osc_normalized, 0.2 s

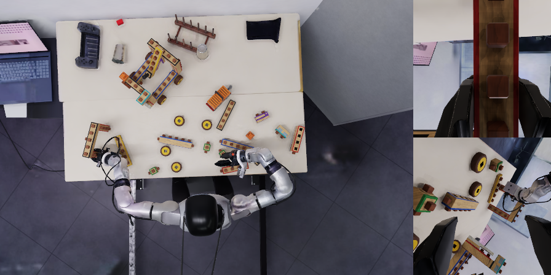R 195 -80 152, -7 87 -49, -42 42 80, 63. L 275 505 85, 30 81 -50, -94 33 -3, 31. Camera 240 -24 1505, 5 -1 -100, -9 -100 0

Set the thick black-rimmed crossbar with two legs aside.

[0.000, 0.000, 0.000, 0.000, 0.000, 0.000, -0.53, 0.001, -0.002, 0.003, 0.000, 0.000, 0.000, 1.00]
